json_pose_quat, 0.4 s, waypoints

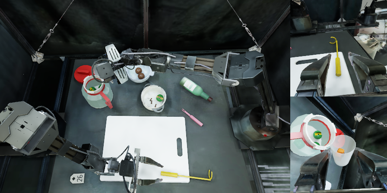R 220 189 181, 18 79 -58, 67 33 66, 44. L -182 -37 89, -13 -99 -9, -99 14 -1, 36. Camera -223 11 811, 44 0 -90, -3 -100 -1
{"right": {"position": [0.220, 0.189, 0.181], "rotation": [0.090, -0.364, -0.811, -0.449], "gripper": 0.044}, "left": {"position": [-0.182, -0.037, 0.089], "rotation": [0.507, 0.482, -0.558, 0.447], "gripper": 0.036}}

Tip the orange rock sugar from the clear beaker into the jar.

{"right": {"position": [0.226, 0.207, 0.188], "rotation": [0.068, -0.358, -0.806, -0.466], "gripper": 0.000}}
